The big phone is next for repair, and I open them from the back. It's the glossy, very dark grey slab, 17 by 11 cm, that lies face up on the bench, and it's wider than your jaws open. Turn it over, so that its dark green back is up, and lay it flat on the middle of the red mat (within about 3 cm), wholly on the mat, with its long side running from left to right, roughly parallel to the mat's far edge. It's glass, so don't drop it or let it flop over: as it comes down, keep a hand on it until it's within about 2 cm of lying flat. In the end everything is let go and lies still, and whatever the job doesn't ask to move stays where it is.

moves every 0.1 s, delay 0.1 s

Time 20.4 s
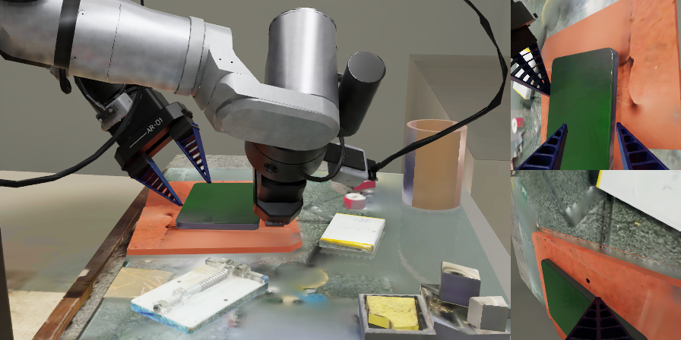C517 R504575451497569572503572431000e451502390 L480572456558566452424564497049e417513548

Re502497494 L495500500
R500502498 L497500500
hold
hold
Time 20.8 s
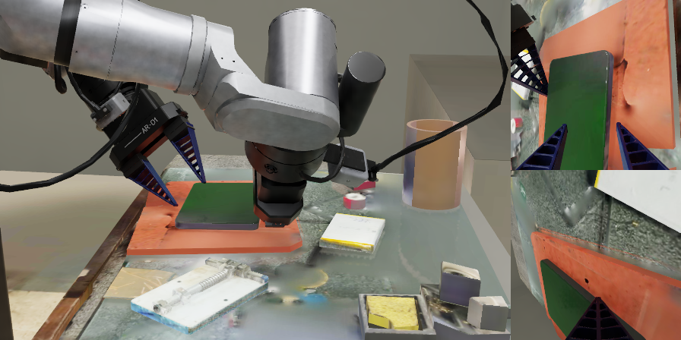C517 R504575451497569572503572431000e452501389 L479571456558566452424564497049e416513548

hold
hold
hold
hold
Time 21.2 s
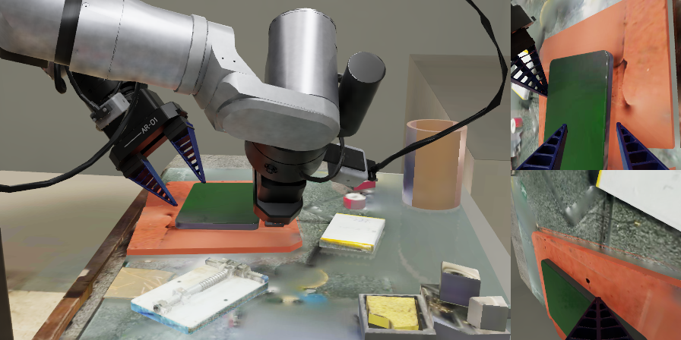C517 R504575451497569572503572431000e452501389 L479571456558566452424564497049e416513549

hold
R504496498 L496494501
R507492496 L493488502
R509481488 L495479510
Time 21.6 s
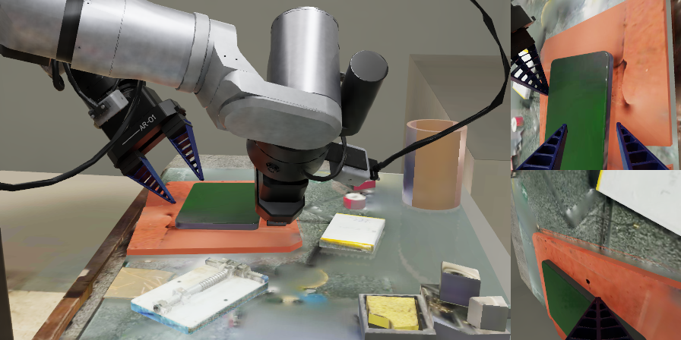C517 R506573449496569572503572431000e453499387 L477568457558566452423564496049e415510552

R510473480 L499472518
R511469471 L504469526
R509469467 L505469531
R505482479 L504482519
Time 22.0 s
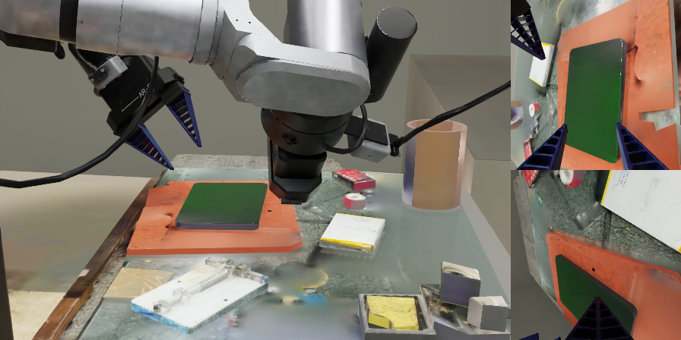C517 R509563438496570572503572431000e454496382 L478558467558567453423564497049e416505558

R502494495 L501493504
R498500502
R498500501
hold
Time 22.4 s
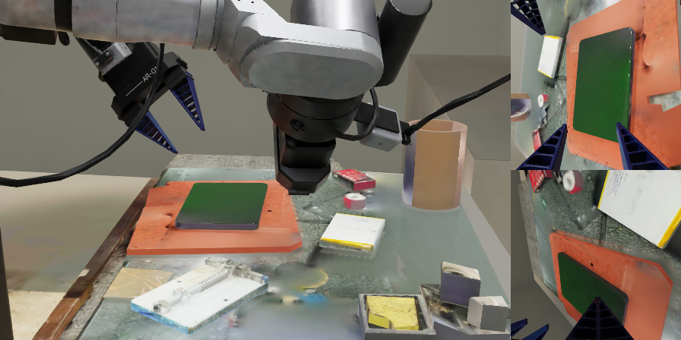C517 R510561437497570572504572431000e454495380 L478556468558566452424564497049e416501561

hold
hold
hold
hold
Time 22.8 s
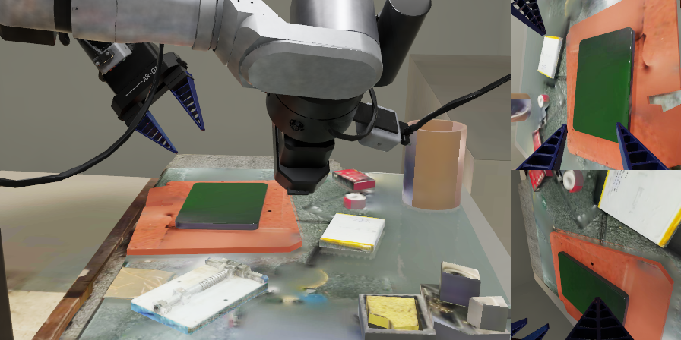C517 R509561437497569572503572431000e454495380 L478556468558566452424564497049e416501561

hold
hold
hold
hold
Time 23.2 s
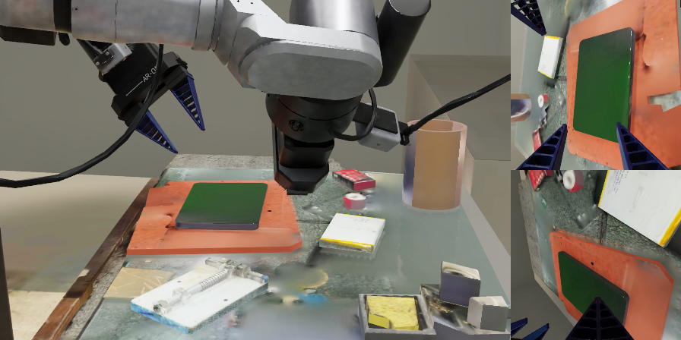C517 R509561437497569572503572431000e454495380 L478556468558566452424564497049e416501561

hold
hold
hold
hold
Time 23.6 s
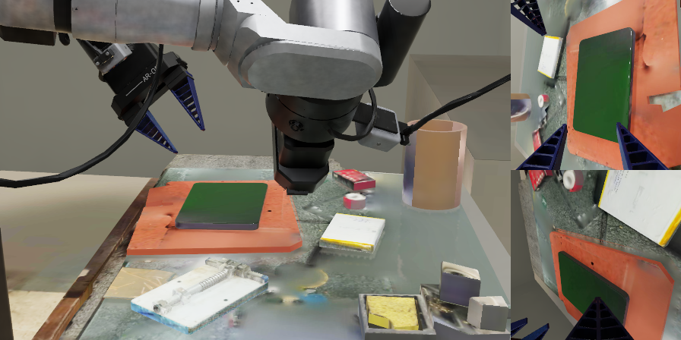C517 R509561437497569572503572431000e454495380 L478556468558566452424564497049e416501561

done
